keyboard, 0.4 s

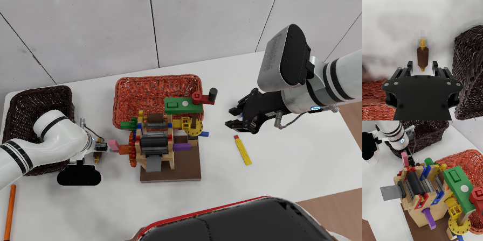R 111 452 235, -51 85 17, 31 0 95, 25. L -268 728 268, -13 96 25, -99 -13 -2, 39. Camera 792, 0 89 45, 100 0 0

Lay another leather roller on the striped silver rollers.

L> a4 f21 w6
